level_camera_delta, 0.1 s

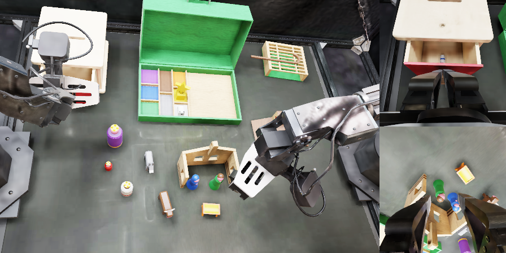R 221 597 223, -6 100 -3, -61 -7 -79, 37. L -152 616 412, -5 72 69, 100 -2 9, 0. Camera 700, 17 86 48, 98 -19 0

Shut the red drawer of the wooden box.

R491504487502481499499 L499499529501502501500
